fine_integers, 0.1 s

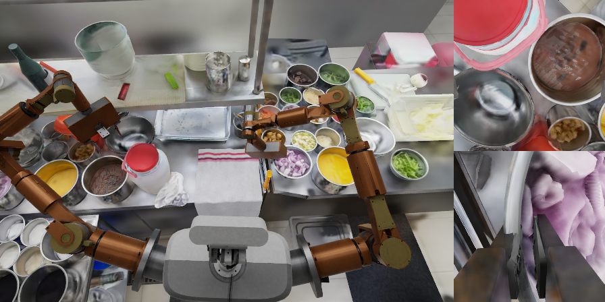R 447 -204 127, 15 -49 -86, -22 -86 45, 5. L 389 462 338, -10 -10 -99, -72 70 0, 83. Camera -134 -2 1154, 51 1 -86, 3 -100 0
44735,-20371,12703,26221,-2398,2690,487,38853,46167,33819,11693,-27780,795,8340

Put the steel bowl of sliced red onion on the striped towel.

44667,-20136,15614,26206,-2332,2637,0,38825,45924,33615,11638,-27825,823,8400
